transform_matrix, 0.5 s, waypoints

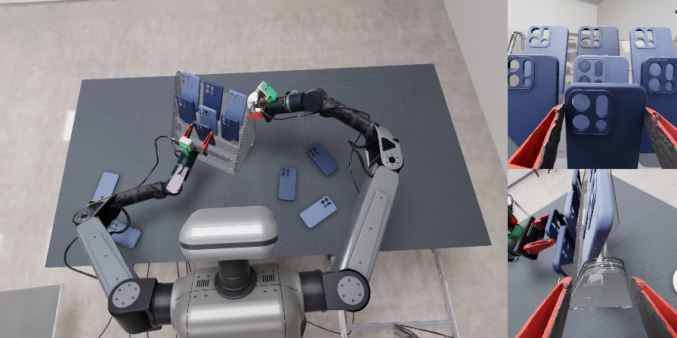R 585 -73 288, 24 80 -55, 83 -46 -31, 51. L 551 120 233, 85 -49 17, -50 -87 0, 71. Camera 79 -44 1141, 32 -2 -95, -8 -100 -1
right matrix: 0.498 0.834 0.239 0.585 0.382 -0.458 0.802 -0.073 0.778 -0.308 -0.547 0.288; gripper: 0.051
left matrix: -0.151 -0.498 0.854 0.551 0.089 -0.867 -0.490 0.120 0.985 0.002 0.175 0.233; gripper: 0.071

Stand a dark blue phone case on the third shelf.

right matrix: 0.497 0.834 0.240 0.585 0.383 -0.459 0.802 -0.074 0.779 -0.306 -0.547 0.288; gripper: 0.038
left matrix: -0.047 -0.486 0.872 0.560 0.032 -0.874 -0.485 0.121 0.998 0.005 0.057 0.200; gripper: 0.058
